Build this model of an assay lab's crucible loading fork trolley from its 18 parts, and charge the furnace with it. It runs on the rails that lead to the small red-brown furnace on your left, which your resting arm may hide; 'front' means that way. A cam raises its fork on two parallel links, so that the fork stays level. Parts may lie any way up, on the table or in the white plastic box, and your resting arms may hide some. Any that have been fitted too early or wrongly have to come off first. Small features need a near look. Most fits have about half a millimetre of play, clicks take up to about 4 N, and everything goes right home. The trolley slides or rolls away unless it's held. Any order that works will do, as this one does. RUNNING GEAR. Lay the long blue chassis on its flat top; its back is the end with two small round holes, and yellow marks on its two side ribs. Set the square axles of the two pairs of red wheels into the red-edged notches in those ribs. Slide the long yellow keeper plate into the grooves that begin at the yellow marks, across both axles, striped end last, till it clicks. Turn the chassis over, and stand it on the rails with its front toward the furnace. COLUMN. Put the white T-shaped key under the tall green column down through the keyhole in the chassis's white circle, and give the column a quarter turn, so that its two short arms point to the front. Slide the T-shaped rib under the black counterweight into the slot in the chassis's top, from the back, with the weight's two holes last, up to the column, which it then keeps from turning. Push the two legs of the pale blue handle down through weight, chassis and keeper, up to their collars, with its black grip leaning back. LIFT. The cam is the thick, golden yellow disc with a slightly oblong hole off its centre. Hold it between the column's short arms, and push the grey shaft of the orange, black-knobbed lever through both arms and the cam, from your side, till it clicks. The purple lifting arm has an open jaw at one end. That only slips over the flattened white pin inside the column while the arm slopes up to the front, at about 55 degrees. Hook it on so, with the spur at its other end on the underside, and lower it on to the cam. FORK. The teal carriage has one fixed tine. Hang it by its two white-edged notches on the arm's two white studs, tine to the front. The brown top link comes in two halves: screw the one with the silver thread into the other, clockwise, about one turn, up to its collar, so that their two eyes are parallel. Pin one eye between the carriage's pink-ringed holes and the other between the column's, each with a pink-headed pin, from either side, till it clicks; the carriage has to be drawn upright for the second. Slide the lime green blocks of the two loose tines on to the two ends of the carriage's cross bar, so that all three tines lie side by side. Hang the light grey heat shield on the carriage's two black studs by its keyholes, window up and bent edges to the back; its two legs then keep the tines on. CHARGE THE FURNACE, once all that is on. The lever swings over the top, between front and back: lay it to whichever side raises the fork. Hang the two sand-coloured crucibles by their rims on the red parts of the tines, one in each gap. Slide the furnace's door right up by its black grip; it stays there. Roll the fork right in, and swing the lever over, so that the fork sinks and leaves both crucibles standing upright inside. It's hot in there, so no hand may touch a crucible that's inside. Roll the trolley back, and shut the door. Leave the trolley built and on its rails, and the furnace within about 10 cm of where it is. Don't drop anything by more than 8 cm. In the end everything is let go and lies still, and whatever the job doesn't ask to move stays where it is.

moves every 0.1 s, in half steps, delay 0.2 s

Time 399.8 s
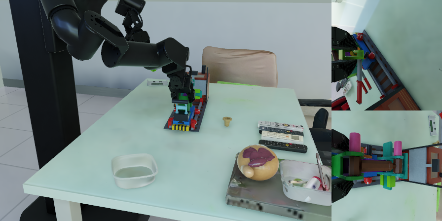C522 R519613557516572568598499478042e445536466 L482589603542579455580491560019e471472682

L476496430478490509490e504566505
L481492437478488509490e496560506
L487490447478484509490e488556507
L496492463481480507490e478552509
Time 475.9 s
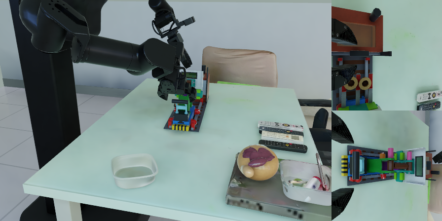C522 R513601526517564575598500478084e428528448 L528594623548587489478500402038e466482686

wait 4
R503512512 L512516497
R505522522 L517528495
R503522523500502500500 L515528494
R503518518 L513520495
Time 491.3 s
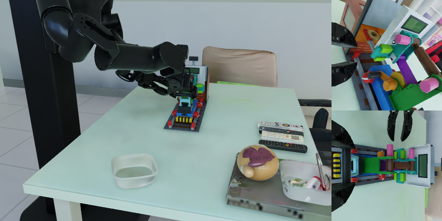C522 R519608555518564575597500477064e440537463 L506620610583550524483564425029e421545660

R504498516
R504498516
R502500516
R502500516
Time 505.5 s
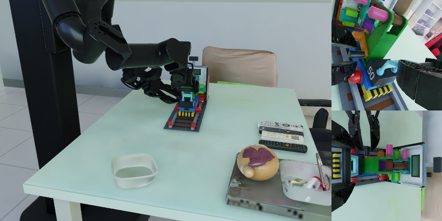C522 R522608571517564575597500477064e446541473 L513625594581552526482565426027e424556642

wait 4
L477484492
L453470485
L451442485496506501500
L463418489494510502500
L488398503494512502539e472476537
L503392507493514503539e478476537
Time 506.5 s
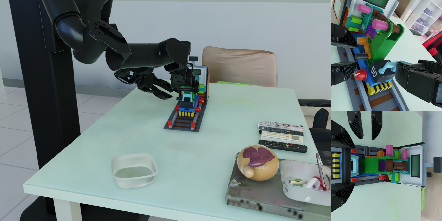C522 R522608571517564575597500477064e446541473 L505614592582553523479564426027e420553646

L513388516492514501530
L515390516492514501512
L520390518490518502500
L523390521487522501500
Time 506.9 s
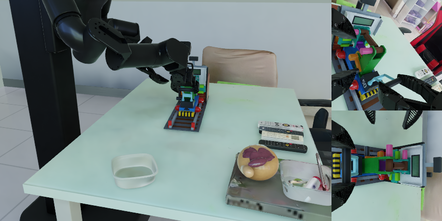C522 R522608571517564575597500477064e446541473 L506592593582557511469559426065e418547655

L529410529487526501500
L531436533488530503500e514402604
L534464540493532503500
L534486542495532504500
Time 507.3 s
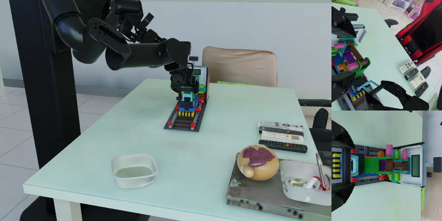C522 R522608571517564575597500477064e446541473 L510576596579560487452549428066e421535670

L531500544501532508500
L530504546506532510500
L531500544506532510500
L532500541508532510500
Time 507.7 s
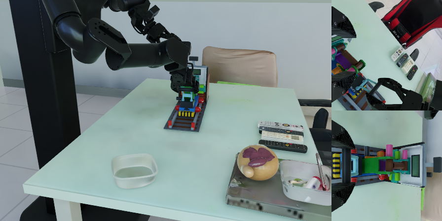C522 R522608571517564575597500477064e446541473 L515574601569564466431543441066e422513685

L532500541510532509500
L534500540509532511500
L534500540512530513500
L535498540513528510500
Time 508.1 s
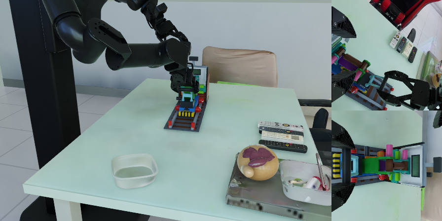C522 R522608571517564575597500477064e446541473 L519574607552571453415537463066e426502689

L533498534514528514500
L534498536518526517500
L535494533519524516500
L534494531521522515500
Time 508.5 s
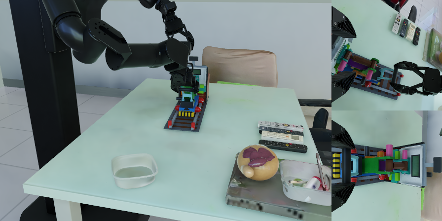C522 R522608571517564575597500477064e446541473 L524575613532581451405529486066e437498690

L531496528522520517500
L531496528522518517500
L523496519513510510500
L519496516511508506500
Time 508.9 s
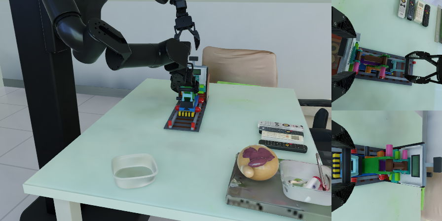C522 R522608571517564575597500477064e446541473 L528575618515590459402517503066e450494690

L516498517513512510500
L519496514512512508500
L517496515509508507500
L514496514509508507500
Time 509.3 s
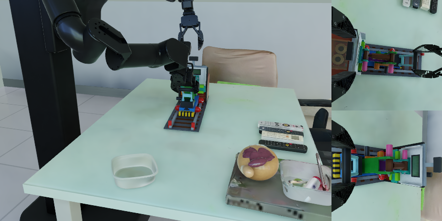C522 R522608571517564575597500477064e446541473 L531575621504594467401509513066e459492688

L515496511509506505500
L515496509507506506500
L513496510507506506500
L510496509
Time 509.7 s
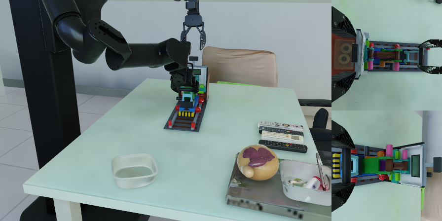C522 R522608571517564575597500477064e446541473 L532575624496596473402502520066e465490686

L506498504
L503498503
L503498503
L503498503
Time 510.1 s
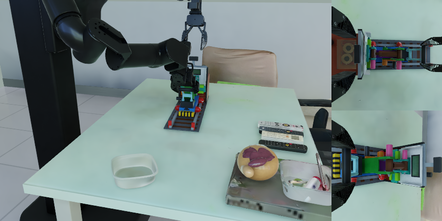C522 R522608571517564575597500477064e446541473 L533575624495597475402500521066e468490685

L503498503
L503498501
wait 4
R499500496
R497500493
R497500488
R497500486
R497500486
R497500486
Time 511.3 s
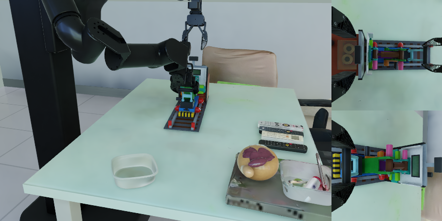C522 R522608569517564575597500477064e445541472 L534575624495597475402501521066e468490685

R497500486
R497500488
R497500488
R497500486
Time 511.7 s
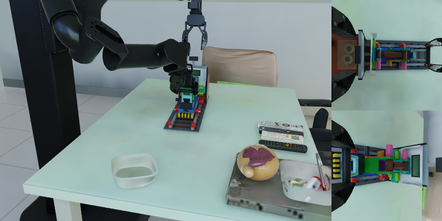C522 R521608566517564575597500477064e444540470 L534575624495597475402501521066e468490685

R497500488
R497500488
R497498486
R497498488
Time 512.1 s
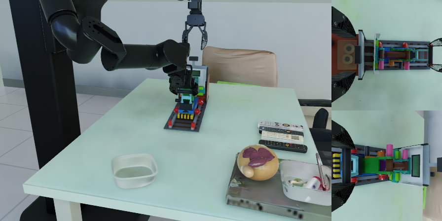C522 R521608564517564575597500477064e443540469 L534575624495597475402501521066e468490685

R497498488
R497498488
R497500488
R497500488
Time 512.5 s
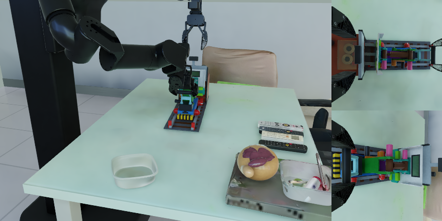C522 R520608561517564575597500477064e442539467 L534575624495597475402501521066e468490685

R497500486
R497500488
R497500488
R497498486
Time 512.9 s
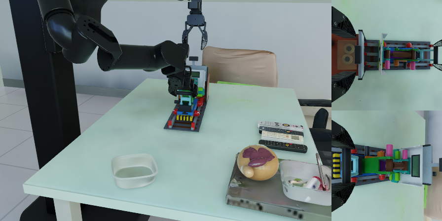C522 R520608559517564575597500477064e441539465 L534575624495597475402501521066e468490685

R497498488
R497498488
R497498488
R497500488
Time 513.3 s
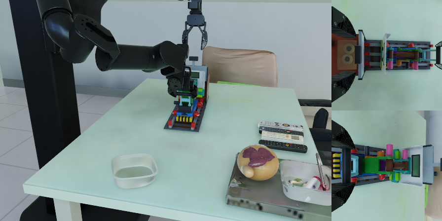C522 R519608556517564575597500477064e440538464 L534575624495597475402501521066e468490685

R497500488
R497500486
R497500488
R497500488
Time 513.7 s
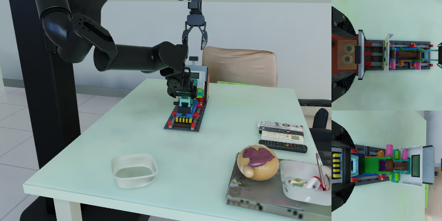C522 R519608553517564575597500477064e439538462 L534575624495597475402501521066e468490685

R497500486
R497500486
R497498488
R497498486
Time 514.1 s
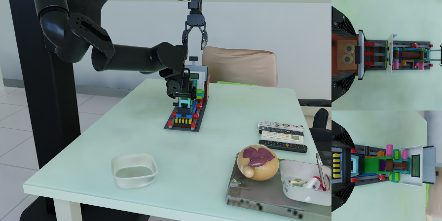C522 R518608551517564575597500477064e438537461 L534575624495597475402501521066e468490685

R497498488
R498498490
R497498488
R497498488
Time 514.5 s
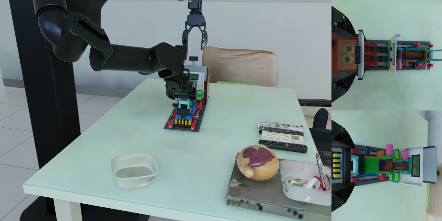C522 R517608548517564575597500477064e437537459 L534575624495597475402501521066e468490685

R497500488
R497500488
R497500488
R497500486
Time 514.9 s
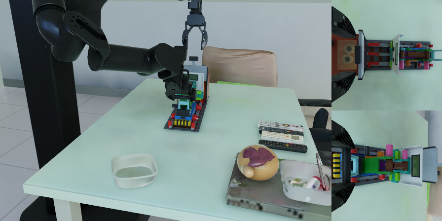C522 R517608546517564575597500477064e436536458 L534575624495597475402501521066e468490685

R497500486
R497500488
R497500488
R497500486
